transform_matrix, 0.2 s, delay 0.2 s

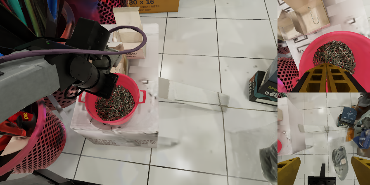R 273 -272 310, 46 2 -89, 1 -100 -1, 94. L 298 171 102, 34 -1 -94, -23 -97 -8, 0. Camera 65 3 547, 45 14 -88, 15 -99 -8
right matrix: 0.888 0.005 0.460 0.273 -0.002 -1.000 0.015 -0.272 0.460 -0.014 -0.888 0.310; gripper: 0.094
left matrix: 0.912 -0.227 0.341 0.298 -0.239 -0.971 -0.006 0.171 0.333 -0.076 -0.940 0.102; gripper: 0.000

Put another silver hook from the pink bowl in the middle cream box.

right matrix: 0.888 0.006 0.460 0.273 -0.002 -1.000 0.015 -0.271 0.460 -0.014 -0.888 0.310
left matrix: 0.490 -0.846 0.212 0.348 -0.860 -0.508 -0.041 0.179 0.142 -0.162 -0.976 0.126
